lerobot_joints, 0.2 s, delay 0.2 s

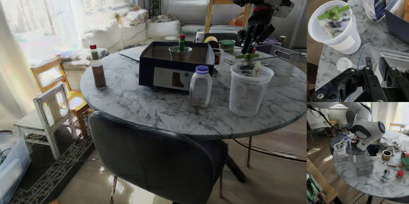R joints -33 22 -3 -112 35 102 61, 478 -175 153, -2 69 -73, 90 -31 -32, 20. Camera 284 565 358, 57 -65 -51, -76 -64 -3
{"j1.pos": -32.9, "j2.pos": 22.1, "j3.pos": -2.8, "j4.pos": -111.7, "j5.pos": 35.0, "j6.pos": 102.0, "j7.pos": 61.2, "grip.pos": 22}

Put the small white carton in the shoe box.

{"j1.pos": -31.0, "j2.pos": 30.8, "j3.pos": -2.3, "j4.pos": -109.3, "j5.pos": 34.0, "j6.pos": 107.9, "j7.pos": 58.7, "grip.pos": 42}
